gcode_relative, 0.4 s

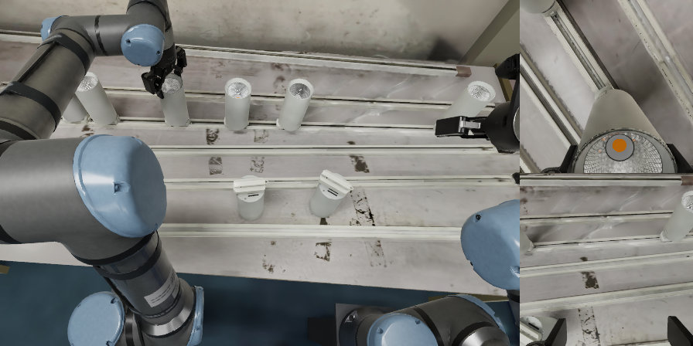R 370 -374 413, 47 -3 -88, -2 -100 2, 88. L 619 284 188, -2 8 -100, 86 -50 -6, 76. Camera 35 -9 892, 42 2 -91, 7 -100 2

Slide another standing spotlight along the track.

T1 G91 G1 X0.0 Y0.0 Z0.0 A0.0 B0.0 C0.0 S87.6
T2 G91 G1 X-0.5 Y-5.1 Z-0.7 A0.0 B0.0 C0.0 S36.0
